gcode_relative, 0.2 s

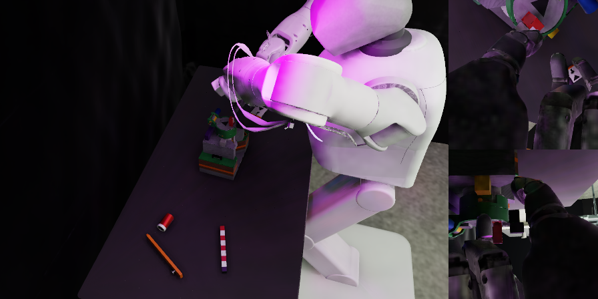R 380 -99 182, 18 46 -87, -74 -52 -43, 38, tips -51 -70 201, -48 -116 200, -28 -77 98, -6 -78 91, 12 -85 82. L 395 15 259, 48 -8 -87, -12 -99 3, 19, tips -45 83 194, -44 108 193, -26 79 99, -6 81 93, 13 87 83. Camera 227 890 994, 16 -67 -72, -97 -22 0

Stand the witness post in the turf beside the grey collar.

T1 G91 G1 X0.0 Y0.0 Z0.0 A0.0 B0.0 C0.0 S40.4
T2 G91 G1 X17.0 Y-0.6 Z0.3 A-6.2 B4.4 C7.5 S21.2
